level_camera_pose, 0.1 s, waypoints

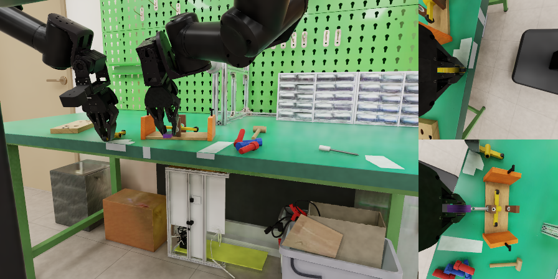R -112 125 776, 10 92 38, 99 -6 -11, 22. L -308 154 842, 5 96 26, -98 0 17, 14. Camera 172, 0 19 98, 100 0 0
R472531444510592538599494489022 L423539461505596526402500517014

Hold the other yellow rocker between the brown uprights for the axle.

R472531444510592537599494489000 L423531461505596526401500517000
